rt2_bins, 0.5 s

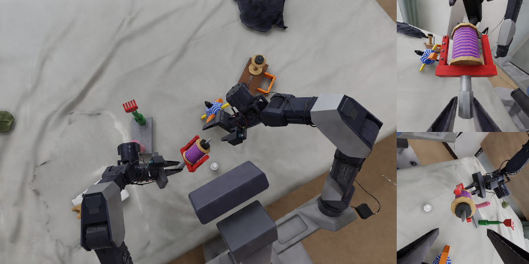R 350 -108 236, 17 63 -76, 65 51 57, 79. L 323 52 139, -27 -82 -50, -93 10 35, 21. Camera 222 29 1070, 19 -11 -98, -50 -87 0

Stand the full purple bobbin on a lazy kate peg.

0 128 128 129 129 126 128 38 128 128 128 128 128 128 255
